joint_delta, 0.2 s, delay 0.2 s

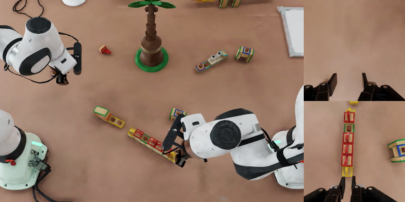R joints 58 -7 38 -158 -13 164 46, -31 -89 132, 13 23 -97, 89 -46 1, 17. L joints -12 -15 -22 -169 4 153 48, 286 375 101, 3 9 -100, -100 -9 -4, 50. Camera -236 -6 1048, 40 2 -92, 0 -100 -2

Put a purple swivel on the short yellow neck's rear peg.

R500500500500500500500499 L575548579519489543559499
